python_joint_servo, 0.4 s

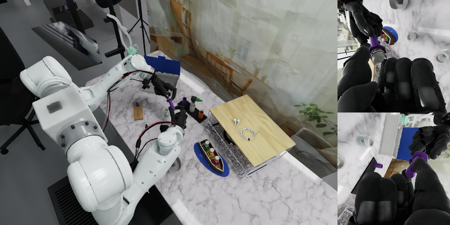R joints -103 -87 76 -111 -18 18 20, 419 19 224, 26 94 24, -82 9 56, 14, tips 7 -129 191, 20 -145 184, 11 -119 114, 15 -111 103, 21 -115 96. L joints 77 -71 -85 -103 24 32 -67, 435 76 236, -26 -95 -20, 66 -2 -75, 36, tips -33 133 202, -25 169 202, -11 118 119, -7 114 105, 2 117 92. Camera 42 -428 964, 37 47 -80, 79 -61 0
right.servo_j([-1.793, -1.519, 1.321, -1.943, -0.319, 0.315, 0.346])
right.gripper.move(0.014)
right.move_thumb(0.007, -0.129, 0.191)
right.move_index(0.020, -0.145, 0.184)
right.move_middle(0.011, -0.119, 0.114)
right.move_ring(0.015, -0.111, 0.103)
right.move_little(0.021, -0.115, 0.096)
left.servo_j([1.346, -1.240, -1.487, -1.803, 0.420, 0.557, -1.175])
left.gripper.move(0.036)
left.move_thumb(-0.033, 0.133, 0.202)
left.move_index(-0.025, 0.169, 0.202)
left.move_middle(-0.011, 0.118, 0.119)
left.move_ring(-0.007, 0.114, 0.105)
left.move_little(0.002, 0.117, 0.092)

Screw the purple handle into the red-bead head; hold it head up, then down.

right.servo_j([-1.732, -1.448, 1.307, -1.952, -0.368, 0.304, 0.403])
right.gripper.move(0.000)
left.servo_j([1.410, -1.211, -1.550, -1.827, 0.409, 0.472, -1.133])
left.gripper.move(0.040)
